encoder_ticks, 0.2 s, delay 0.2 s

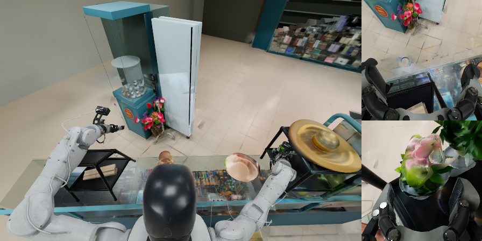R joints -50 -46 124 -69 -69 -9 52, 498 -777 183, 78 -51 -38, -56 -82 -5, 95. L joints 99 36 -121 -86 -35 0 -45, 563 355 432, 80 -19 -57, -24 -97 -1, 120. Camera -67 -43 1105, 70 -1 -71, -2 -100 0
1484,1521,3458,1265,1261,1948,2636,95,3169,2454,675,1068,1655,2047,1536,120

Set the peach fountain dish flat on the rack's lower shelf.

1374,1490,3562,1105,1313,1920,2729,96,3169,2454,675,1068,1655,2047,1536,120
